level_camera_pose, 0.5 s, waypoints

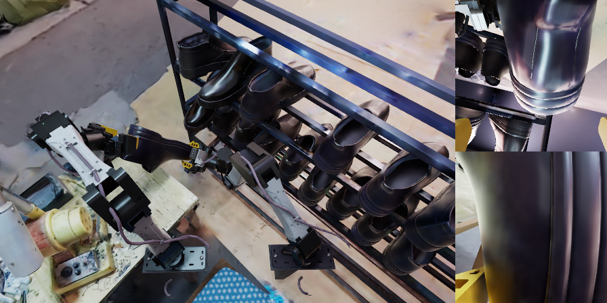R -173 907 554, -93 0 37, 33 -45 83, 62. L -327 660 466, 50 63 59, -85 24 48, 94. Camera 934, -1 85 53, 100 1 0
R457727388407500537533455583062 L418665367550563559415524548094

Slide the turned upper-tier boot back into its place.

R456720391407493535534452581021 L421667365553564556417527548094
